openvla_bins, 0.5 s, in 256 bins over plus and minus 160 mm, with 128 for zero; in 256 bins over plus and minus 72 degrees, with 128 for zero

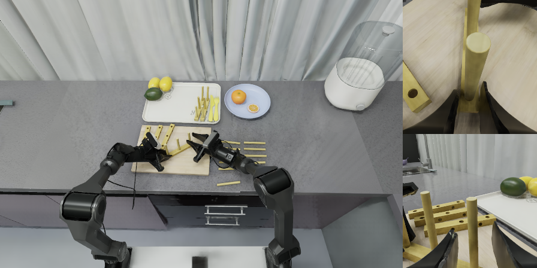R -40 20 1030, -84 -41 36, 54 -71 46, 32. L -146 90 1035, 62 8 78, 52 70 -48, 17. Camera 942, -3 -56 -83

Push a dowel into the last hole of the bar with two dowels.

145 133 118 128 133 127 88 128 128 128 128 128 128 0
